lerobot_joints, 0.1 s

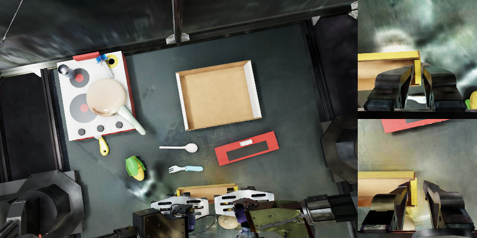R joints 9 19 14 1 61 -76, -59 -89 39, 0 -9 -100, -11 -99 9, 17. L joints -7 18 19 0 52 88, -47 86 26, 0 -1 -100, 12 99 -1, 7. Camera 131 54 767, 7 -2 -100, -19 -98 0
{"right_j1.pos": 9.1, "right_j2.pos": 19.2, "right_j3.pos": 13.9, "right_j4.pos": 0.8, "right_j5.pos": 61.4, "right_j6.pos": -75.6, "right_grip.pos": 27, "left_j1.pos": -7.4, "left_j2.pos": 18.1, "left_j3.pos": 18.6, "left_j4.pos": 0.3, "left_j5.pos": 52.1, "left_j6.pos": 88.5, "left_grip.pos": 11}

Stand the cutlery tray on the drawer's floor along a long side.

{"right_j1.pos": 9.4, "right_j2.pos": 14.5, "right_j3.pos": 11.3, "right_j4.pos": 0.8, "right_j5.pos": 67.4, "right_j6.pos": -75.4, "right_grip.pos": 26, "left_j1.pos": -7.3, "left_j2.pos": 16.1, "left_j3.pos": 16.2, "left_j4.pos": 0.2, "left_j5.pos": 57.1, "left_j6.pos": 88.8, "left_grip.pos": 0}
